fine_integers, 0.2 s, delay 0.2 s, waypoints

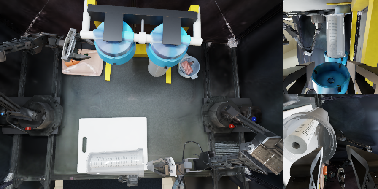R -226 -70 133, -2 100 -8, 2 8 100, 45. L 291 196 181, -22 -98 0, 98 -22 1, 60. Camera -7 0 856, 14 -5 -99, -1 -100 5
-22621,-6996,13278,80,-22849,-21134,4518,29124,19646,18147,13745,10821,-13629,5966

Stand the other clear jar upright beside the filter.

-22411,-4997,13078,144,-22898,-21285,4574,29133,19644,18228,13749,10818,-13591,6119
